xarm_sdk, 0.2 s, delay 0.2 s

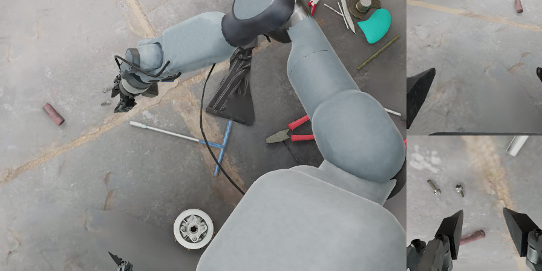R 561 -154 86, 31 33 -89, -74 68 0, 45. L 304 211 234, 81 -12 -58, -14 -99 1, 101. Camera 109 41 1453, 14 -19 -97, -81 -59 0
right.set_servo_cartesian([561.4, -154.0, 86.1, -179.8, 27.2, -132.5])
right.set_gripper_position(381)
left.set_servo_cartesian([303.8, 211.3, 234.4, 178.9, -54.7, -7.4])
left.set_gripper_position(850)

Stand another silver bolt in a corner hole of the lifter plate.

right.set_servo_cartesian([582.0, -163.4, 65.9, -174.6, 25.0, -124.4])
right.set_gripper_position(382)
